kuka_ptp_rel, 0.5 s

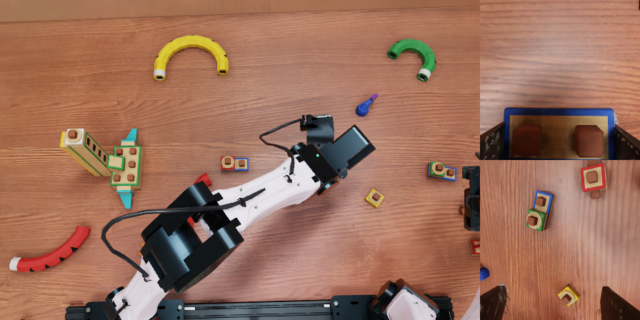R joints -39 66 57 -61 -6 53, 202 -393 182, 34 -15 -93, -94 -1 -35, 61. L joints -57 124 92 -32 -19 -54, 325 -142 75, 50 -16 -85, -3 -98 17, 63. Camera 19 24 908, 34 1 -94, -2 -100 -1

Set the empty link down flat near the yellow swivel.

R: PTP_REL {A1 -2.44, A2 -0.14, A3 0.89, A4 2.00, A5 0.21, A6 -1.97}
R: GRIP(61.3)
L: PTP_REL {A1 -2.62, A2 12.47, A3 14.33, A4 -10.94, A5 -2.87, A6 -1.29}
L: GRIP(22.1)
